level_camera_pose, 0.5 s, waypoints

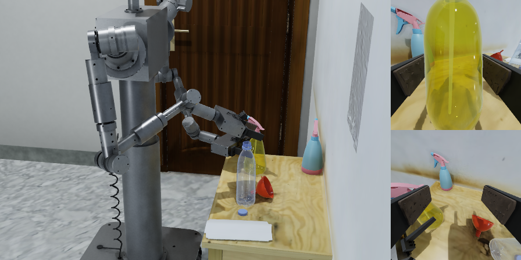R 222 717 1744, 89 43 17, 18 2 -98, 78. L 235 844 1856, 80 0 -61, -61 0 -80, 71. Base. Camera 931, 0 38 93, 100 0 0
R555679686589543517518502402078 L559711714580500439439500420071 B500500500

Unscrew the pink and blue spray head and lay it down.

R548687706591529529530501405078 L559711714580500439439500420061
